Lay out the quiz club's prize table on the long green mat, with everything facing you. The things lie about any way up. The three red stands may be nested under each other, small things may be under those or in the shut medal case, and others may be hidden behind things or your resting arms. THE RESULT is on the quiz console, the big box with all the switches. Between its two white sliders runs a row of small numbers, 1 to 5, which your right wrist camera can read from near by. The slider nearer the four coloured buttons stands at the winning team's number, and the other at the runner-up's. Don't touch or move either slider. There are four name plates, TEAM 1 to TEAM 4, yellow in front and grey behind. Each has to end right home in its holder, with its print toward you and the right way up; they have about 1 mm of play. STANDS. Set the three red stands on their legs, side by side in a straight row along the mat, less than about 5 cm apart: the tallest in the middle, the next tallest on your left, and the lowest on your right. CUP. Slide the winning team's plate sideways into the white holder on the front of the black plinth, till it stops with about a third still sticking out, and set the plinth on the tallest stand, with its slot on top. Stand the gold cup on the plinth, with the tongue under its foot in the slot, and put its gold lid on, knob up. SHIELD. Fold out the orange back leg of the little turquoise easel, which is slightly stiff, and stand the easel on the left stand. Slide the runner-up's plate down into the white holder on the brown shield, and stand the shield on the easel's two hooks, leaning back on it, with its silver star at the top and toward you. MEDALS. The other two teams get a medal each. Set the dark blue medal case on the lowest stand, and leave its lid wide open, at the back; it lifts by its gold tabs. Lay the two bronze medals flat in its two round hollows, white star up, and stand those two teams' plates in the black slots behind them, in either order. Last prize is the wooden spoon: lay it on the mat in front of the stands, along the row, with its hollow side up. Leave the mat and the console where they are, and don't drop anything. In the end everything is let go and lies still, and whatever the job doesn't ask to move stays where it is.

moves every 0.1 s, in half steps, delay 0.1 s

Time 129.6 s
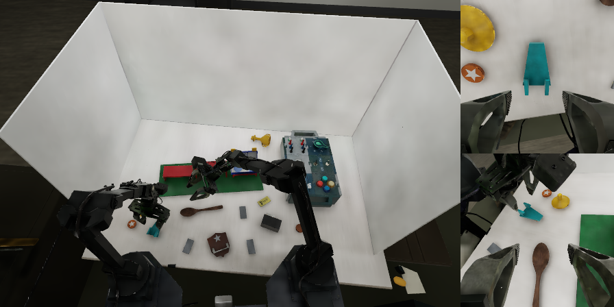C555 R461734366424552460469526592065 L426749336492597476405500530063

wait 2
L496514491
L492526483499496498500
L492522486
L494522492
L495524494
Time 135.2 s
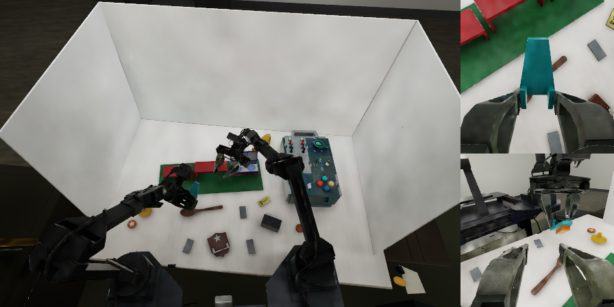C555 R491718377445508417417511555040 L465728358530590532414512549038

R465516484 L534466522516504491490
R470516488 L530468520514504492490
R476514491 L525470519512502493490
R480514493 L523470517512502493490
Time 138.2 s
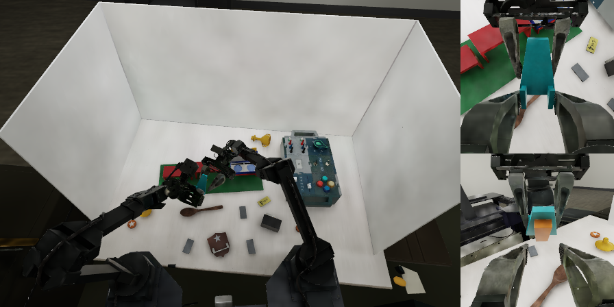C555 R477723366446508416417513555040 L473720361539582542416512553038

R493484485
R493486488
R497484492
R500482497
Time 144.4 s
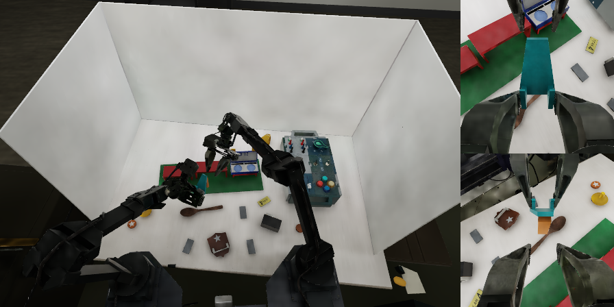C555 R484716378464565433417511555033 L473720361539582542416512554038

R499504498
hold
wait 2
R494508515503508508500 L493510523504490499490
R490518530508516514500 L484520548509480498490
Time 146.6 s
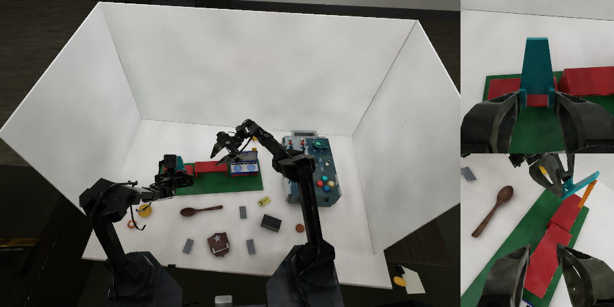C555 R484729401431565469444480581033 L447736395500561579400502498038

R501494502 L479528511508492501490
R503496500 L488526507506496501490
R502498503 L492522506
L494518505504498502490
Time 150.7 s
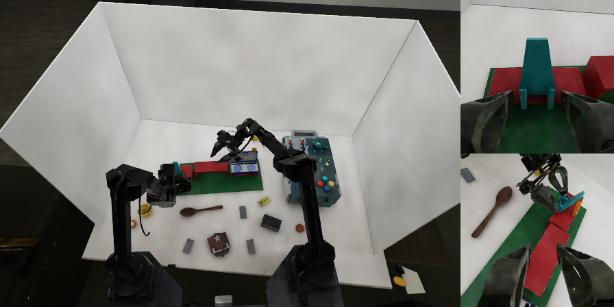C555 R485728401430565469445479581033 L442750397496556583400500495060

hold
hold
hold
R489506473494500489486 L502496493
R479514446490500480486 L500490487
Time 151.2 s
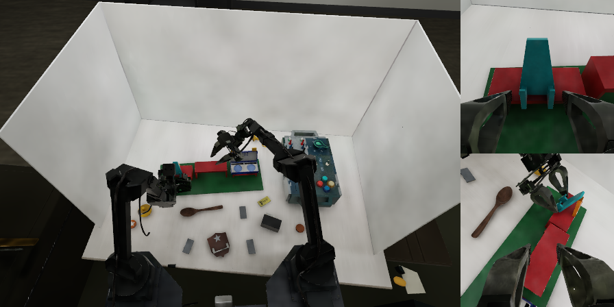C555 R485728401431565469445480581031 L442750397496556583400500495062

R470516422488500471492 L502480476
R465510408491500469500 L506470468
R475508421494498472500 L505468471
R483508425497500472500 L506462462
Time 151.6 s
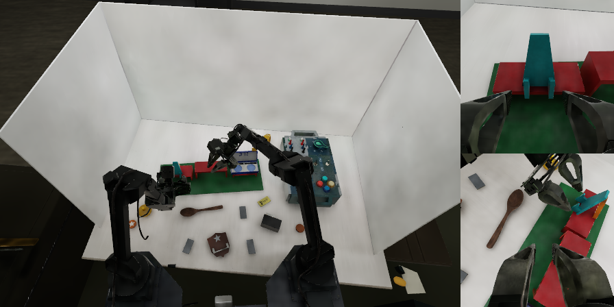C555 R480731390441573466444494583021 L442748392495556582400500494062

R489510420495502471500 L506454455500502500500
R491508426497502472500 L506456455
R491508419499502473500 L501458482490508497500
R497510414500502470500 L495458506485510497500
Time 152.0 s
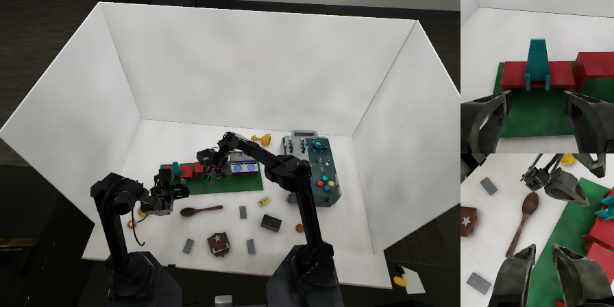C555 R478734378454581464447506584021 L443741385497557582400501496062

R499508420502502473500 L489460519483510498500
R502508418505502474500 L479452526484510499500
R507510414508502471500 L475442527484512502500
R509510420507502472500 L472442526485512504500
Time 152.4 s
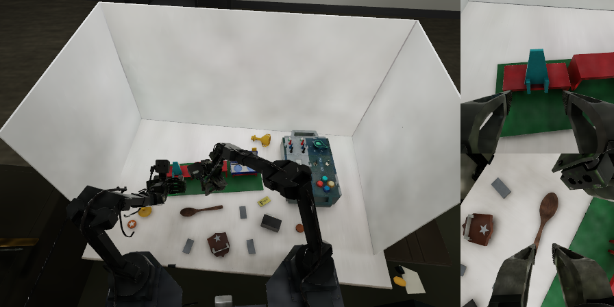C555 R477735365467588466451514586021 L441734387503566575400502502062

R514508419511502474500 L462438519488510507500
R519508420513504475500 L454432515487512510500
R522508420515502476500 L450432511487510510500
R525510421517502477500 L444432503487508510500
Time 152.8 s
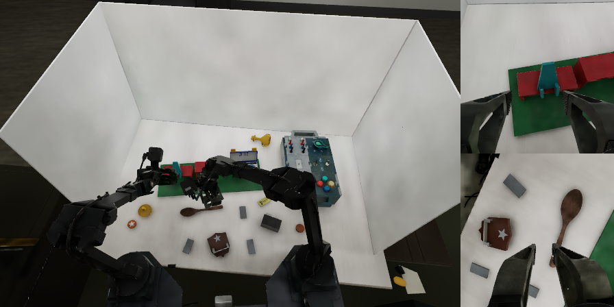C555 R479736352480594473457517589021 L435725388505573568401498510062

R530510421519502478500 L439432496488506514500
R530508421520502480500 L438432492488506514500
R536510422522500483500 L438434485488504514500
R540510424525500486500 L439436479488502514500
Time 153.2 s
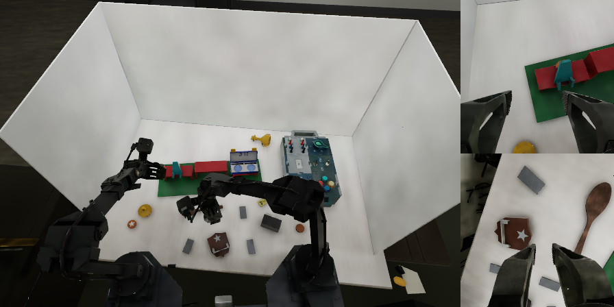C555 R482737339491598483463512592021 L425715386502580561401491515062

R542510427526500488500 L439436476488502514500
R545514430527500492500 L439436473488502514500
R548518431529498495500 L440440468488500514500
R544518439527496499500 L443444468490498513500
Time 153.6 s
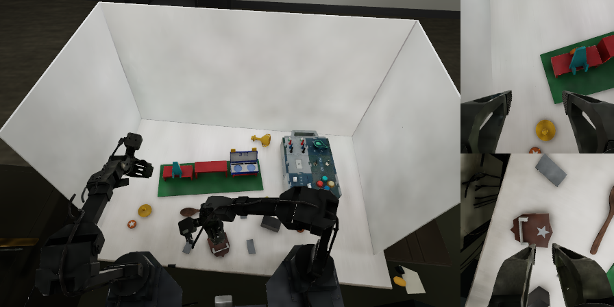C555 R488738326497600499467500594021 L415706380496585553403485518062

R534516456520496500500 L460458480493498508500
R526526475512494499500 L467462483495498506500
R523536487509496498500 L472466483495498506500
R521540491506498498500 L472466483495498506500
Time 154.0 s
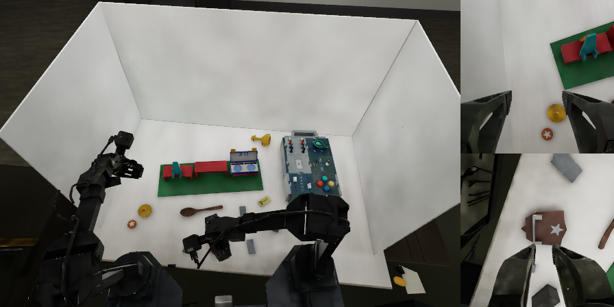C555 R492741319495599510466489593021 L409700374492587548404481518062

R519538488506496498500 L474470489498498507500
R520536490505496496500 L477474493
R518534491504496495500 L481478495498498504500
R518532491504496495500 L481478495
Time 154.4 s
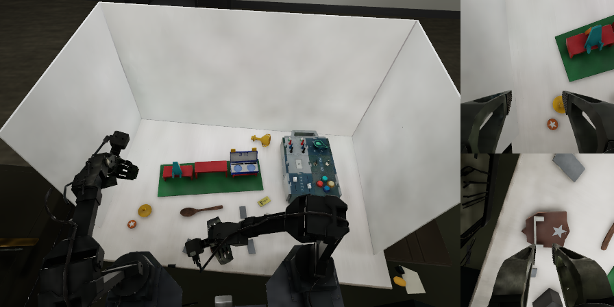C555 R493744318493599513466486593021 L406697371489588546404479518062

R520532490502496493500 L483478498500498503500
R521532491501496494500 L482478496500498503500
R520532493502496496500 L485480497
R518526494502498496500 L486482501
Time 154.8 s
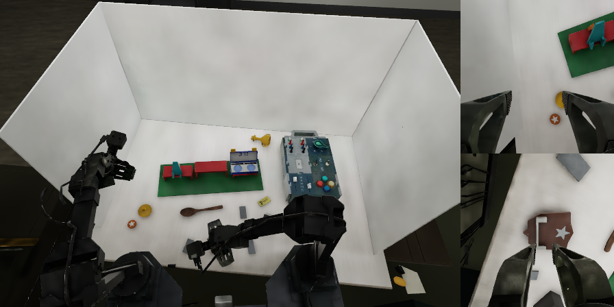C555 R493746317492599514466485593021 L404696369488589544404478518062

R518522494502498493500 L491486504
R518518494501496492500 L493488508
R518518497500496493500 L492490506
R515518496501496494500 L493490508
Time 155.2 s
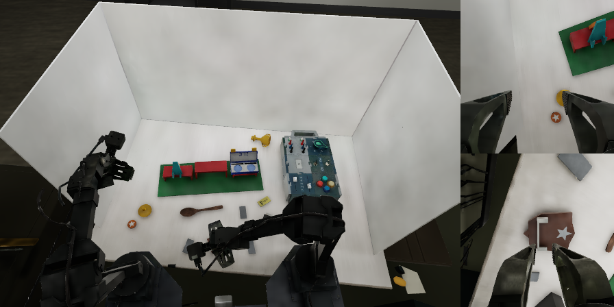C555 R494747317492599514466484593021 L404695368487589544404477518062

R516516498501498494500 L493488508
R513514497501498494500 L495492506
R508508497 L497498502
R506506498
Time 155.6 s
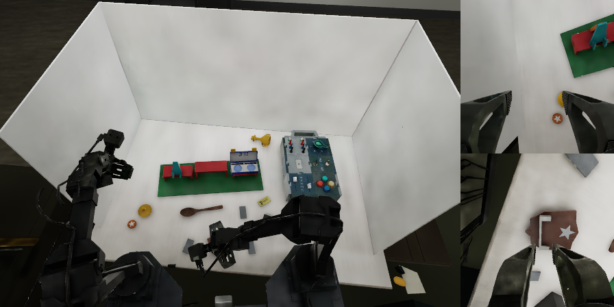C555 R495749317494599514465484592021 L403693369487588545404477518062

hold
hold
hold
hold
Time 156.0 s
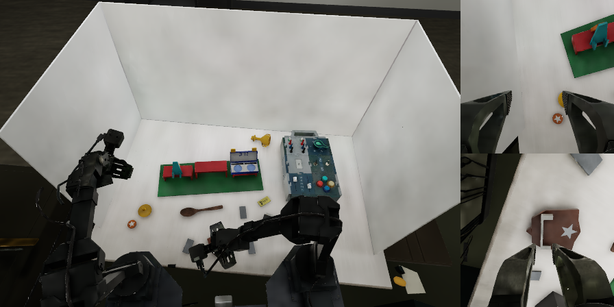C555 R496749317495599515465485592021 L403694369487588545404477518062

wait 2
R498516501
R498530504
R499534506
R499530506
R500526507
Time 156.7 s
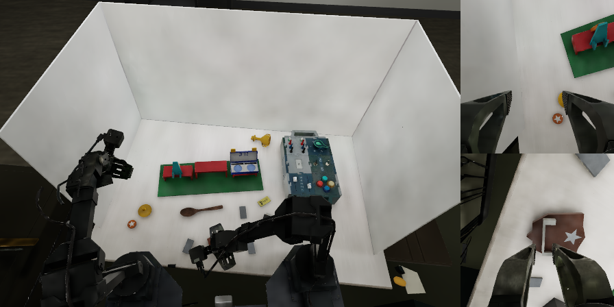C555 R495754317495599515464484592021 L403694369487588545404477518062

R498520507
R499518508
R500510507
R502512509
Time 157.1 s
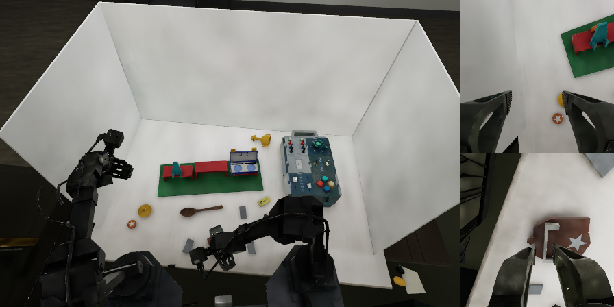C555 R495758317495599515464485592021 L403694369487588545404477518062

R500514510
R499514508
R499510508
R496502508
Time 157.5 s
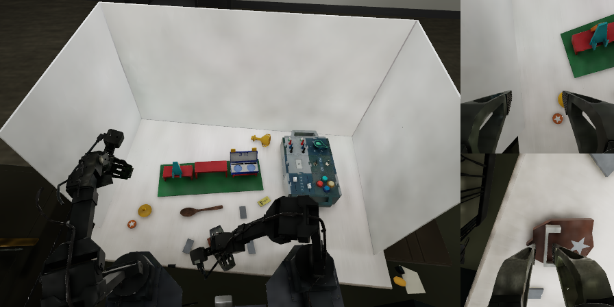C555 R495760317495599514464485592021 L403694369487588545404477518062

R498500507
R498498507
R495498506
R498500507
R496498505
R496498505
R498500504
R495498504
R495498504
hold
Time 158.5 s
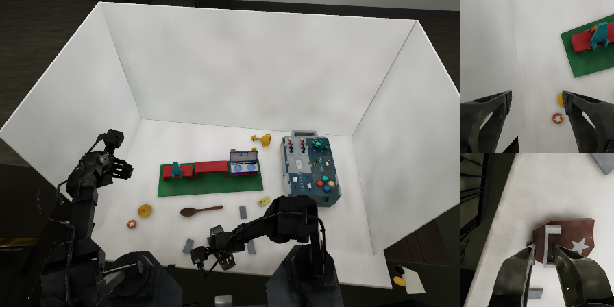C555 R495760318495599515465485592020 L403694369487588545404477518062

hold
hold
hold
R498500497500500500479
R502500499500500500479
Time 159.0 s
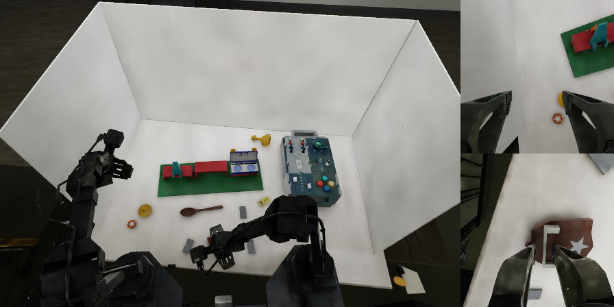C555 R495760318495599515465484592014 L403694369487588545404477518062

R502500499500500500492
hold
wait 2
R502484499
R502466499
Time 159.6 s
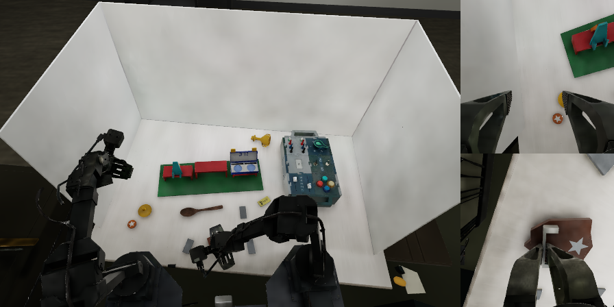C555 R495760318495599515465485592003 L403694369487588545404477518062

R497430500
R493404500
R471396528510502503498
R449398555520504503498
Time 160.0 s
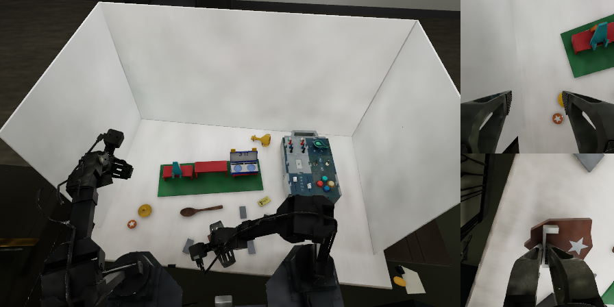C555 R495750319496599515465484592003 L403694369487588545404477518062

R441426568524504502498
R442450569524504502498
R443466574524504502498
R462480552517504499498
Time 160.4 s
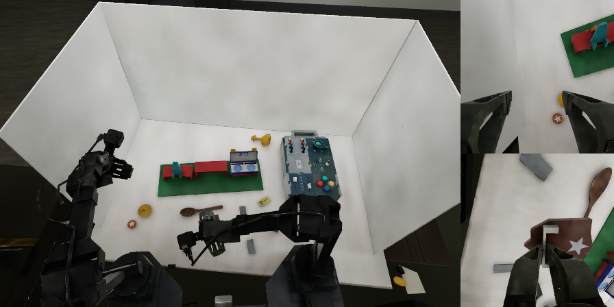C555 R486738329497596528467472590003 L403694369487588545404477518062

R462482552518504501498
R455482560521506501498
R449480572525506503498
R461482555518504504498
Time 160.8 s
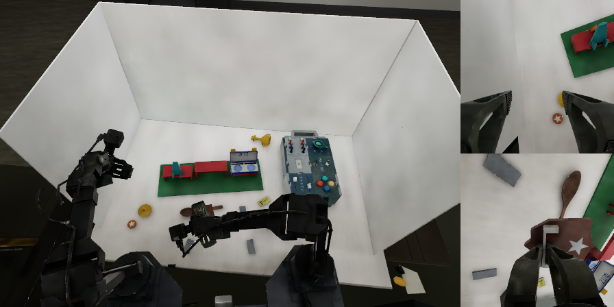C555 R480736338498592539469462587003 L403694369487588545404477518062

R463480554520504503498
R453478561524506505498
R448476573526508505498
R464480555519506505498
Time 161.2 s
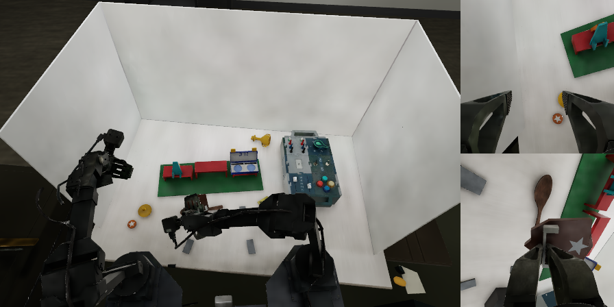C555 R473734348498586551472451582003 L403694369487588545404477518062

R463480556519506505498
R455476562525506506498
R449472575529506508498
R466476554520504507498
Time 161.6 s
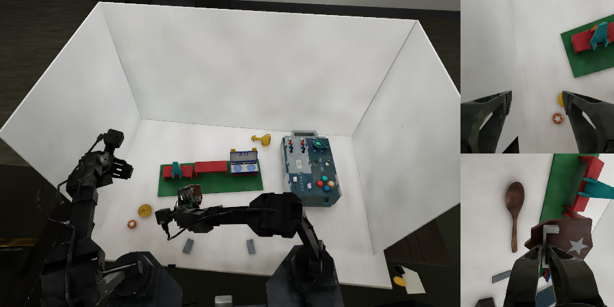C555 R466732357498579561476440576003 L403694369487588545404477518062

R464474555523506507498
R459472564527506509498
R451468571530506510498
R450466573531506511498
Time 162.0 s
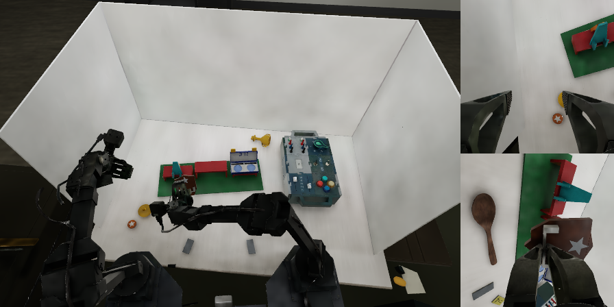C555 R460729367498569572480429568003 L403694369487588545404477518062

R450464576534508512498
R457464568530506512498
R458464570534508514498
R455464572536506518498
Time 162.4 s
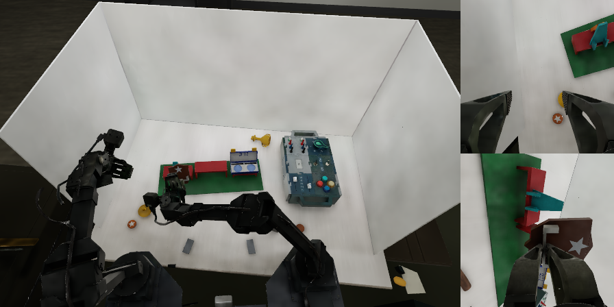C555 R452727378497556583486418555003 L403694369487588545404477518062

R463466561531506514498
R463480561531504514498
R463492564532504516498
R469494554528504514498
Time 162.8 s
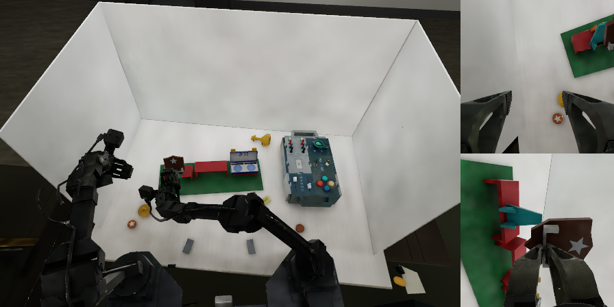C555 R446726388496540592493408540003 L403694369487588545404477518062

R482504539517502509498
R490510523510502507498
R492512516506500505498
R493506513505500506498
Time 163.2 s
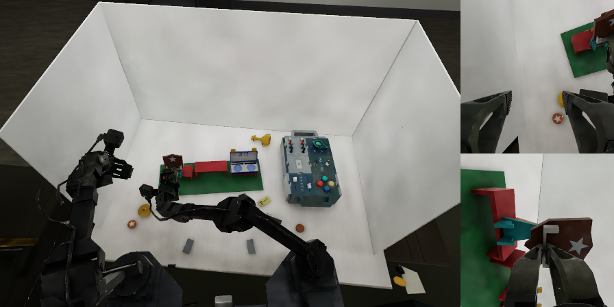C555 R444732394496532595496405532003 L403694369487588545404477518062

R493498513505500506498
R494492512505500506498
R494490512505500506498
R494490512505502506498
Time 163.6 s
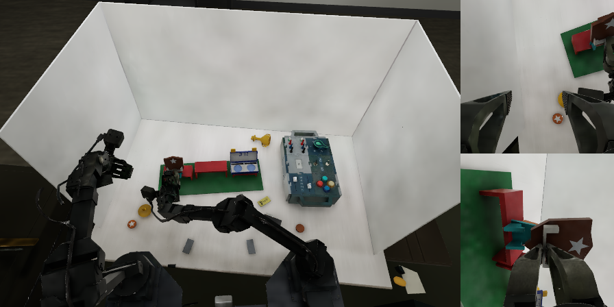C555 R443737394496532595496405532003 L403694369487588545404477518062

R494492512505502506498
R495490514505502506498
R497482512505502506498
R494476509505502506498
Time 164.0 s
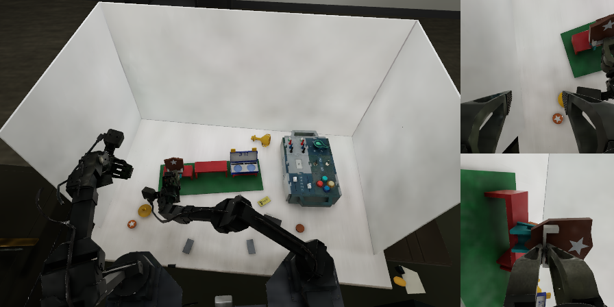C555 R443739395496531595497405531003 L403694369487588545404477518062

R496478508504500505498
R496478508504502505498
R496478508
R497476510504502505498
R498480507
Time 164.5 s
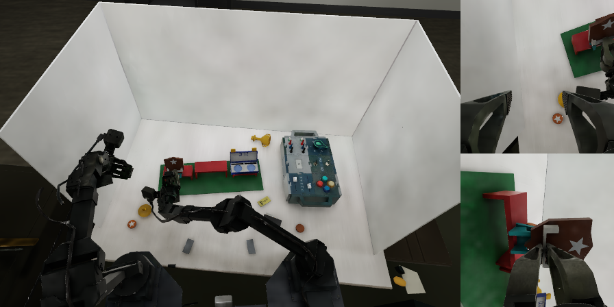C555 R443739396496531595497405531003 L403694369487588545404477518062

R499482506
R497486502
R498488501
R498490501
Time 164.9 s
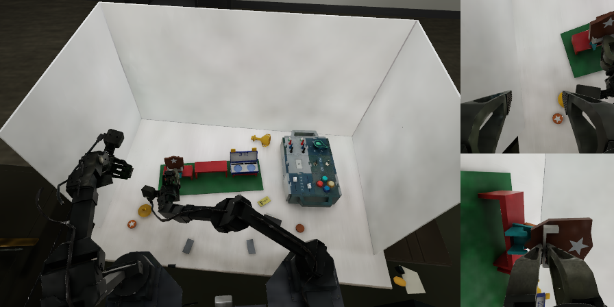C555 R443738396496530595498405530003 L403694369487588545404477518062

R497492500
R497492500
R497490500
R497492500
R500492500
R500494500
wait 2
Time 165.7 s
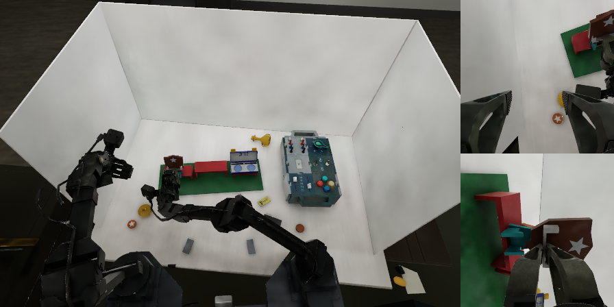C555 R443737396496529596499404529003 L403694369487588545404477518062

hold
R500506500
R499512506
R502518509
R503522510
R503524510
R502524506
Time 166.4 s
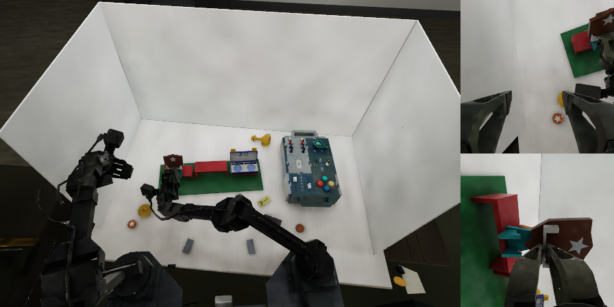C555 R442736397495529596500404529003 L403694369487588545404477518062

R505530504
R504526502
R504530502
R503532498
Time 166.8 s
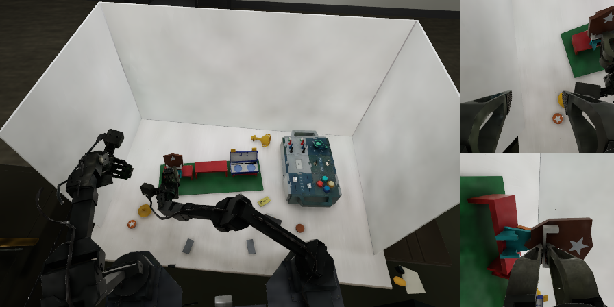C555 R442736398495529596500404529003 L403694369487588545404477518062

R503528498
R503520500
R502518499
R502518499
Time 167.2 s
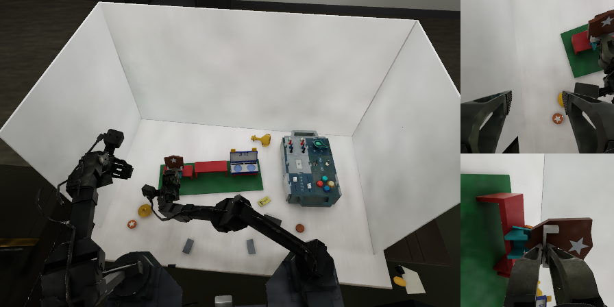C555 R443739397496529596499404529003 L403694369487588545404477518062

R502518499
R502514499
R500510497
R502508499
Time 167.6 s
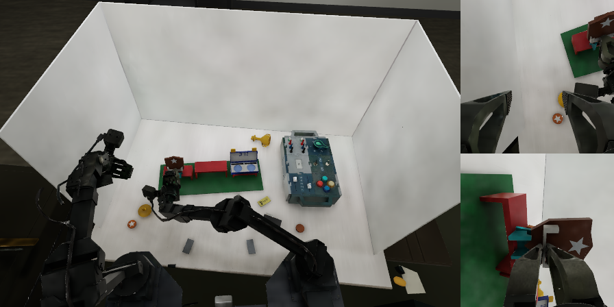C555 R443740397496529596500404529003 L403694369487588545404477518062

R500508497
R502510499
R502508499
hold
hold
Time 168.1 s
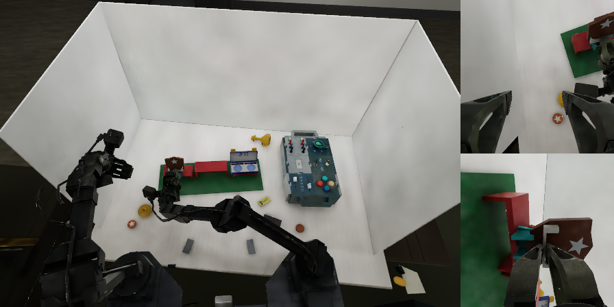C555 R443741397496529595499404529003 L403694369487588545404477518062

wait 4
R501498502500498500515
R500500500500498500515
R500502500500500500510
hold
